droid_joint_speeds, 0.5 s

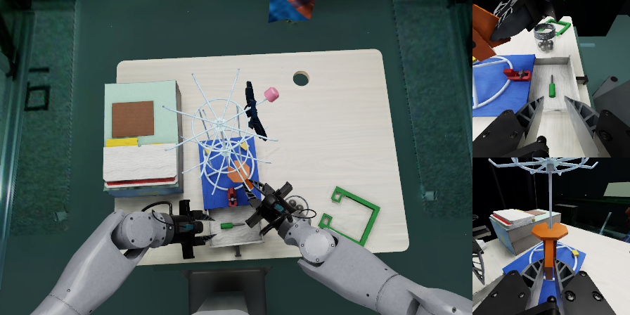R joints -87 -49 25 -78 31 -26 -8, 332 -74 116, 72 59 -36, 64 -77 1, 10. L joints 95 -60 -51 -83 15 2 -44, 229 24 62, 7 -67 -74, -100 -6 -3, 34. Camera 149 -38 1163, 23 -1 -97, -5 -100 0

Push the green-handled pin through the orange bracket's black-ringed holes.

[0.00, 0.00, 0.00, 0.00, 0.00, 0.00, 0.00, 1.00, -0.06, -0.10, 0.04, 0.15, 0.04, -0.04, 0.03, 0.56]
